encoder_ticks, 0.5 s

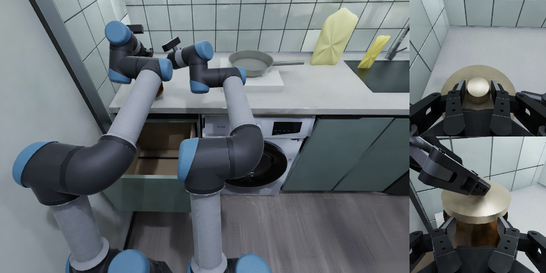R joints -175 -59 57 -136 -39 -35, 763 200 1025, 39 82 -43, 90 -43 -1, 60. L joints -188 -72 64 -131 -82 -7, 787 264 1062, 76 5 -64, 6 -100 -1, 37. Camera -126 -66 1496, 68 4 -73, 4 -100 -2
62,1382,2695,504,1607,1646,60,-88,1233,2771,556,1120,1971,37

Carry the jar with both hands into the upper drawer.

59,1335,2747,563,1646,1565,60,-111,1159,2850,565,1171,1915,0
